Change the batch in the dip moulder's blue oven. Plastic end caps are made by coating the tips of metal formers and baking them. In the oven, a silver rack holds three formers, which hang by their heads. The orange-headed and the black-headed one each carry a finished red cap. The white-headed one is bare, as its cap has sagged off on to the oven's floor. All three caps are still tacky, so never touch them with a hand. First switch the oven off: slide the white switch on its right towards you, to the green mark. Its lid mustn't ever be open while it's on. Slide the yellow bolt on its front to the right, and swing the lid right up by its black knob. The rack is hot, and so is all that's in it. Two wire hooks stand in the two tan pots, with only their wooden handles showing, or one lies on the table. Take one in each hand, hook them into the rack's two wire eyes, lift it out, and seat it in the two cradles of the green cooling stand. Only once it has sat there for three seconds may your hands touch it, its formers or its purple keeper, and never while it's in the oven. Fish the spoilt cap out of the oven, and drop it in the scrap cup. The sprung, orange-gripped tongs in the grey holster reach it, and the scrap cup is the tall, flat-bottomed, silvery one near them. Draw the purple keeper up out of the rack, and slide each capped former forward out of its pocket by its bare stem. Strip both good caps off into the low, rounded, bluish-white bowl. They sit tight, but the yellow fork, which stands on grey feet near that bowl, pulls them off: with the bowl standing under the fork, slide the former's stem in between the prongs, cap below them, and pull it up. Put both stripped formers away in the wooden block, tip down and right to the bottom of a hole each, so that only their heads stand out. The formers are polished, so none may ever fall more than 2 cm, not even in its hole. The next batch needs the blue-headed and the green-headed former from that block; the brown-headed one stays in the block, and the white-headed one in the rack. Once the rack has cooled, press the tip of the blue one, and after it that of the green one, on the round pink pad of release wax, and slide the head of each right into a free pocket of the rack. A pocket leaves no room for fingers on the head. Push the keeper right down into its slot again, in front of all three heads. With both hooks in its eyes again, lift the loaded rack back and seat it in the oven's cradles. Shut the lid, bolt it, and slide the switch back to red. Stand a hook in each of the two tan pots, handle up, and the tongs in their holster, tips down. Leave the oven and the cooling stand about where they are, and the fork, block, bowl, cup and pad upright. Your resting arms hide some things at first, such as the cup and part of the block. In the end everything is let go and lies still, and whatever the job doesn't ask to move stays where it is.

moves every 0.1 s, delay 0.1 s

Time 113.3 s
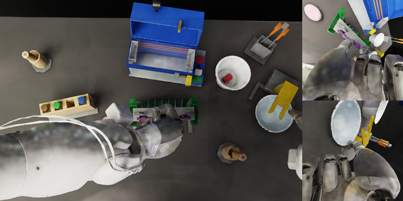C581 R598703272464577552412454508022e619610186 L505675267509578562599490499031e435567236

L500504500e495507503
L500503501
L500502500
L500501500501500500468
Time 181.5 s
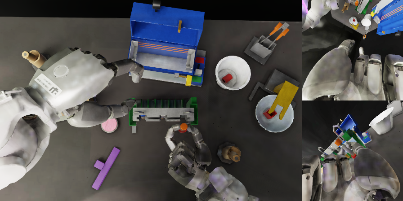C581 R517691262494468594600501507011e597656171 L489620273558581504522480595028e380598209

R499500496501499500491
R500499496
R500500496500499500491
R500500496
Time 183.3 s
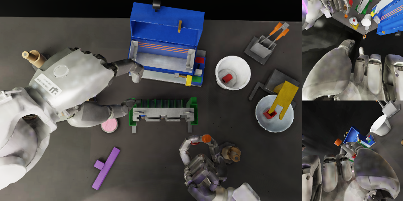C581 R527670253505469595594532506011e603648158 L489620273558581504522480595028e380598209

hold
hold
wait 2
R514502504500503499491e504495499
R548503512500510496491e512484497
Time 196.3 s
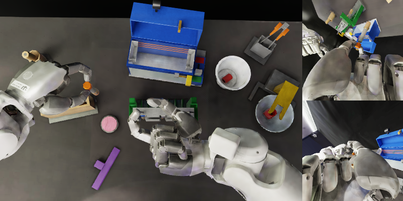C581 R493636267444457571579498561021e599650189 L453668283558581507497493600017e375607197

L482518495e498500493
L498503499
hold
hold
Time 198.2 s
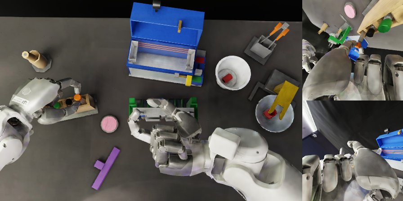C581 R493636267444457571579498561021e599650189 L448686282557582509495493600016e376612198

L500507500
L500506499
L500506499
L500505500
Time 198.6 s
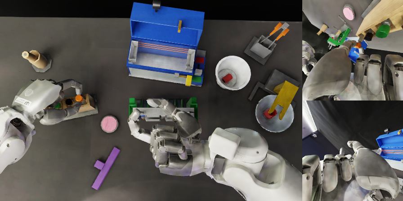C581 R493636267444457571579498561021e599650189 L448689282557582509495493600016e377613200

L501504500
L501504500
L500504500
L500504500
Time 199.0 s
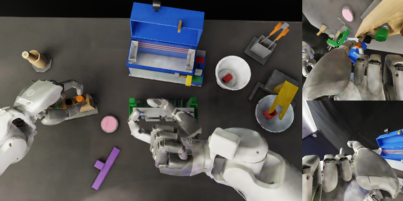C581 R493636267444457571579498561021e599650189 L448690282557582508495493600016e377613200

L500504499
L500503499
L500503500
L500503500
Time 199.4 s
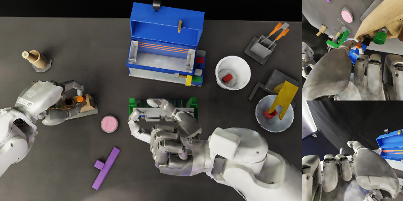C581 R493636267444457571579498561021e599650189 L448692282557582508495493600016e377614201

L501503500
L501503500
L500503500
L500504499
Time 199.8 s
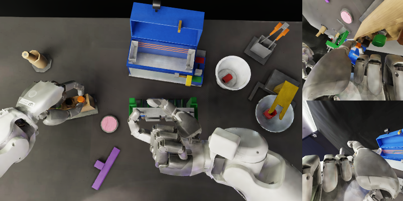C581 R493636267444457571579498561021e599650189 L448693282557582508495493600016e378614201

L500503499
hold
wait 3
L500501500501500501516
L500500500501500501516
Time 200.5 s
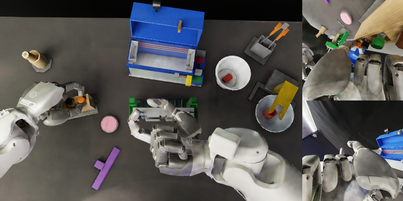C581 R493636267444457571579498561021e599650189 L448694282556582509495493600017e378615202

L500500500500500500511
hold
hold
hold
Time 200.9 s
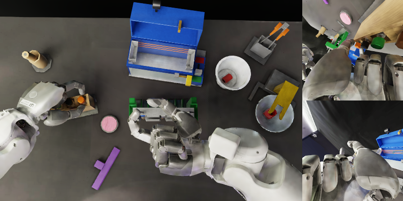C581 R493636267444457571579498561021e599650189 L448694282556582509495493600028e378614201

hold
L500494500
L500488500
L499490501
L499490501
L500487500
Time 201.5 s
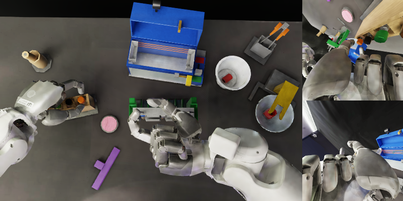C581 R493636267444457571579498561021e599650189 L448689282556582509495493600028e377613200

L499492500
L499498501
hold
hold
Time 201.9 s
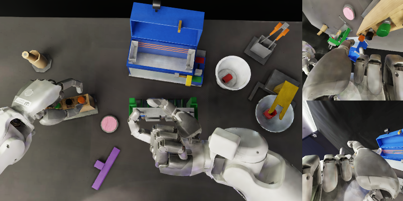C581 R493636267444457571579498561021e599650189 L448687282556582509495493600028e376612197

L490501499e498499495
L467501495499499499500e494495484
L450501491e491491476
L459500492499499499500e494492481
L483500496e498497492
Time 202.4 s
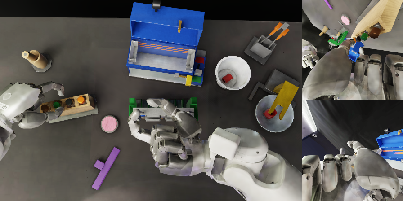C581 R493636267444457571579498561021e599650189 L432687279557582508494494600028e374610193

L497500499
hold
hold
hold
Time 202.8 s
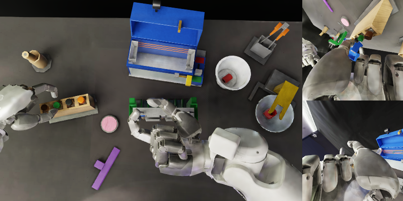C581 R493636267444457571579498561021e599650189 L432687279557581509494494600028e374610191

L500503500
L500507500
L500508500
L501507500
L501506500
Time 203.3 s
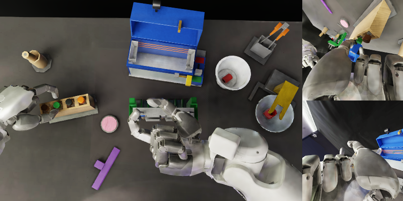C581 R493636267444457571579498561021e599650189 L431690279557581508494494600028e374610192

L500504500
L500504500
L500505500
L501504500
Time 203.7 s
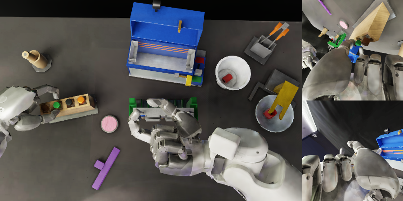C581 R493636267444457571579498561021e599650189 L431692279557581508494494600028e374611193

L501503500
L500504500
L500503500
hold
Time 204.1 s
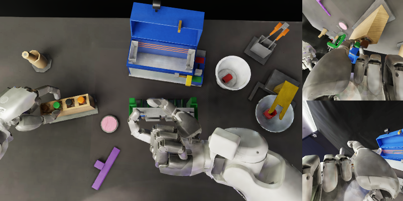C581 R493636267444457571579498561021e599650189 L431694279557581508494494600028e375612194

L500501501
L500501501500500500471
L501500500500500500471
L500500500500500500486
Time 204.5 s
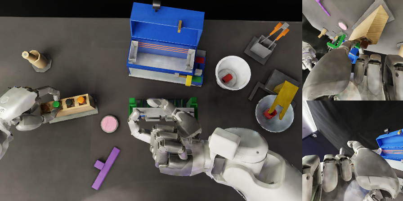C581 R493636267444457571579498561021e599650189 L432694279557581508494494600017e375612194

L499501500500500500486
L500500500500500500486
L500494500
L500488500
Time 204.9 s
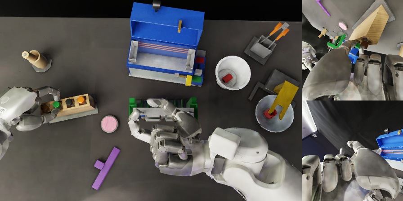C581 R493636267444457571579498561021e599650189 L432693279558581508494494600017e375612194

L499492500
hold
hold
hold
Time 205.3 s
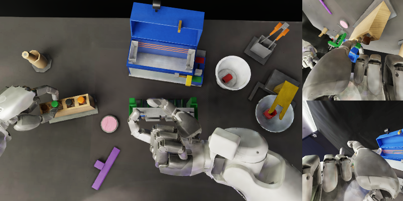C581 R493636267444457571579498561021e599650189 L431691279557581508494494600017e374610192

hold
L500494500
L500488500
L500486501
L500491501
L499491500
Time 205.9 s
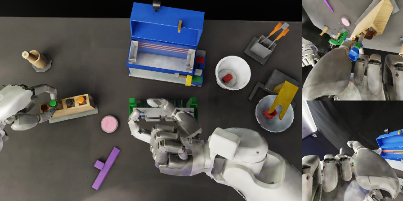C581 R493636267444457571579498561021e599650189 L432686279557581508494494600016e374609190

L499487500
L499486501
L500486501
L500486500
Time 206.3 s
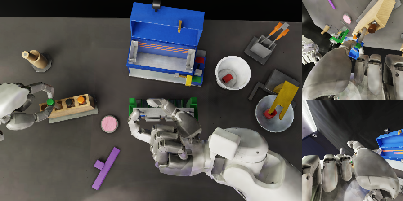C581 R493636267444457571579498561021e599650189 L432681279557582508494494600016e373607188

L500486500
L499486501
L499486501
L500486500
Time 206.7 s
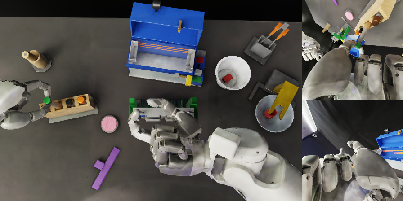C581 R493636267444457571579498561021e599650189 L432675279557582508494494600016e372605185

L500486500
L499487501
L499493501
L500499500
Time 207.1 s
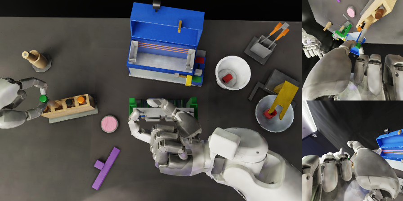C581 R493636267444457571579498561021e599650189 L431670279557582508494494600016e372604184

hold
hold
L506501493497499499490e500499498
L517503479491498496490e499497494
L518503476490498496490e499496494
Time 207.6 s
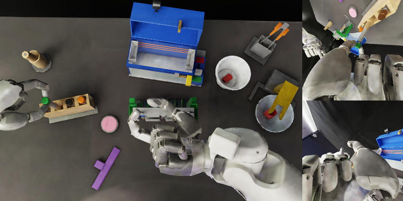C581 R493636267444457571579498561021e599650189 L435671274560580504493501600016e372604183

L508502489495499499490e500498497
L501501498
hold
hold
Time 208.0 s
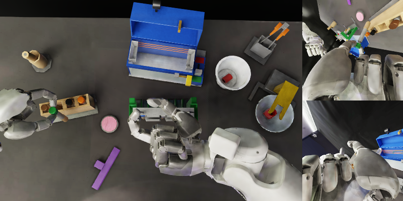C581 R493636267444457571579498561021e599650189 L437671272560580501492505600016e373605185

hold
L515514500502502502490e502507511
L550542495506505505490e507523534
L579552486510508503490e514537546
L569535482508506499490e514533535
L531513489503503498490e507515514
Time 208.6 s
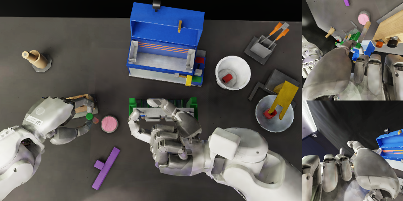C581 R493636267444457571579498561021e599650189 L463688268557582506499493600016e375613194

L506502498
hold
hold
hold
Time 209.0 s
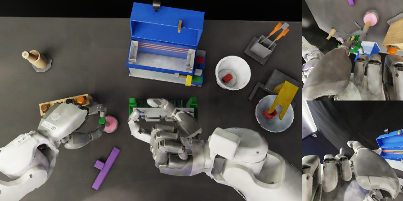C581 R493636267444457571579498561021e599650189 L464689267558581505501493600016e377616197

L501501500
L501502500
L500503500
L500504500
L501503500
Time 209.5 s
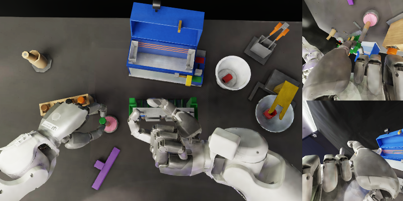C581 R493636267444457571579498561021e599650189 L464690267558581506501493600016e377616198

L501503500
L500503500
L500503500
L500504500501500500490
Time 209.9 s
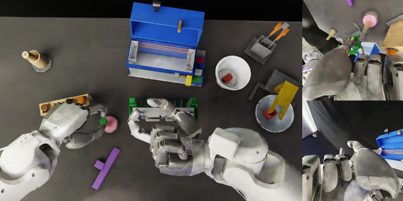C581 R493636267444457571579498561021e599650189 L464691267558581506501493600016e377617198

L501504500
L501504500
L500503500
L500503499
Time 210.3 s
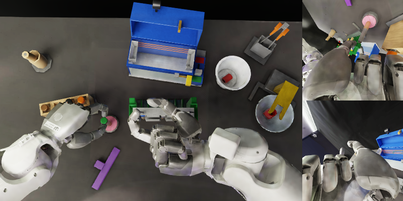C581 R493636267444457571579498561021e599650189 L465692267558581507501491600016e377617198

L499503499
L499503499
L499503498
L499503499
L499503499
L499503498
L499503499
L499503499
L499503499
L498503499
L498503498
L499503498
L499503499
L498503499
L498503499
L499503499
L499497499
L498492499
L499489500
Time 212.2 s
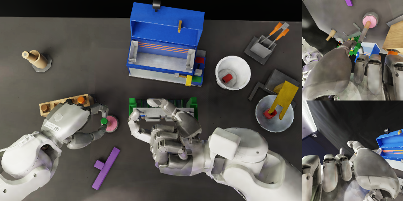C581 R493636267444457571579498561021e599650189 L465690267558581506501492600016e377617198

L499490500
L499495500
hold
hold
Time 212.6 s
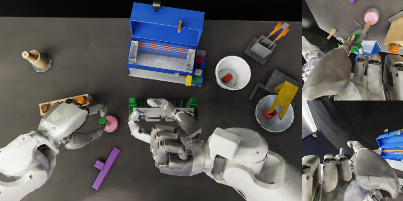C581 R493636267444457571579498561021e599650189 L465688267558581506501492600016e376615197

hold
L511468514505503499490e500496503
L534396535517513495490e500487507
L546346531525521494490e500480509
L533377508520517497490e500483506
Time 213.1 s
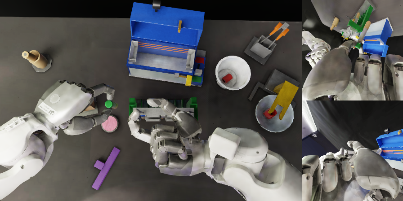C581 R493636267444457571579498561021e599650189 L477648277564576513517470594016e376612199

L512451498508507500490e500493502
L502492499
hold
hold
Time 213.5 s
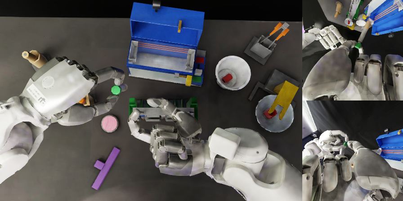C581 R493636267444457571579498561021e599650189 L480635277565575514523463590016e377608202

hold
L506494501497499500490e502499506
L518483499491497502490e507494518
L526478493488498507490e512488527
L520483491491500507490e510488522
L508492496497500503490e504495509
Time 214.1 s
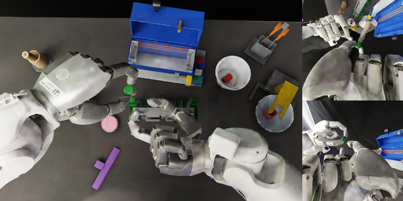C581 R493636267444457571579498561021e599650189 L488628274559581504522479595016e379606207

L501498500
hold
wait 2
R498499503500501499500
R496499506500501498500
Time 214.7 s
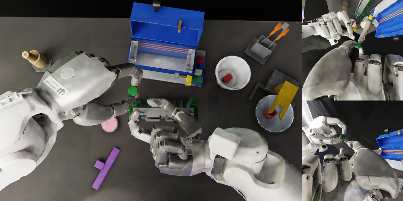C581 R493636268444458571580497560021e598651190 L489628274558581504522479595016e380605209

R496499506500500497500
R496499506
R496499505500500498500
R498499503
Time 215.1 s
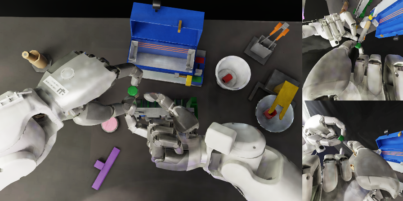C581 R491636270443460572580494560021e597651192 L488628274558581504522479595016e380605209

R499499503
R498500504
R497500504
R497499503
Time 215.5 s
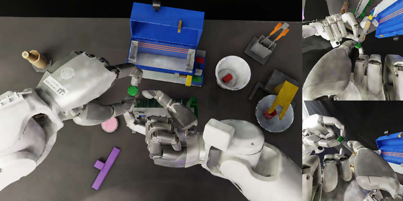C581 R490636272443460572580494560021e596651194 L488628274558581504522479595016e380605209

R498499503500500499500
R498500503
R499500502
R499500502
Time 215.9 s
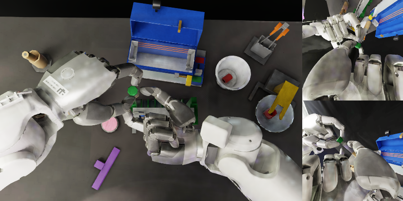C581 R490636273443460572580494560021e595652195 L488628274558581504522479595016e380605209

R498499503
R498499503
R498500503
R498500503
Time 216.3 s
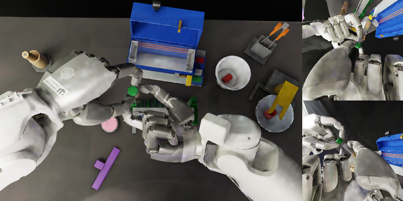C581 R489635274443460572580494560021e594652196 L488628274558581504522479595016e380605209

R498499503
R498499503
R498500502
R499500501500500500477
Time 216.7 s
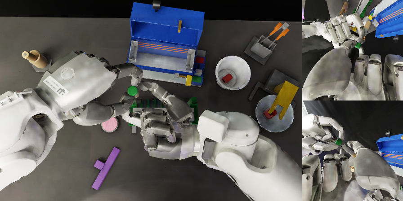C581 R488635275443460572580494560021e593652197 L488628274558581504522479595016e380605209

R500500500500500500477
R500500500500500500491
R500500500500500500491
R500500500500500500491
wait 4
L500500500500500500516
L500500500500500500516
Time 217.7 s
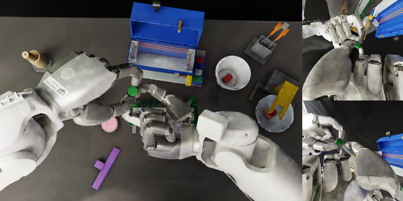C581 R488635275442460571579494560011e593652197 L489628274558581504522479595017e380605209

L500500500500500500511
hold
hold
hold
